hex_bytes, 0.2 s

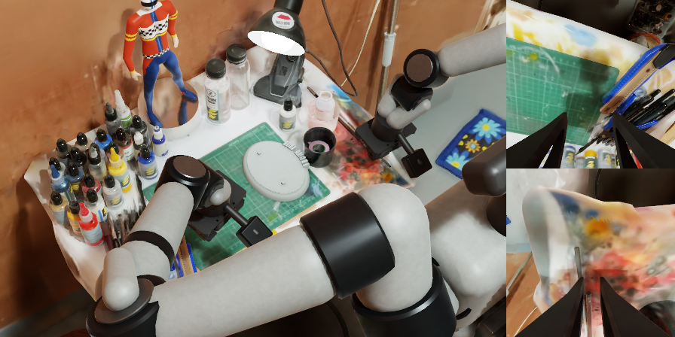R 240 1086 814, -7 99 12, -82 1 -57, 15. L -74 1004 599, -6 99 10, -63 3 -78, 44. Camera 1105, 0 81 58, 100 0 0

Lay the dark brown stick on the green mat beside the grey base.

7F47E381C800800800D5A8008FA7FB8147EB9D47F3
